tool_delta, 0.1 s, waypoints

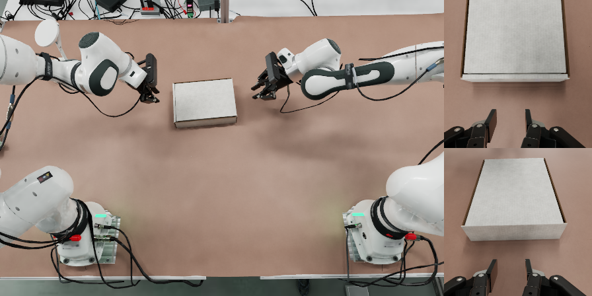R 127 962 602, -70 71 -5, -8 0 100, 40. L -282 931 569, 31 95 2, 9 -1 -100, 40. Camera 1037, -1 94 34, 100 1 0

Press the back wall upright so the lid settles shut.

done
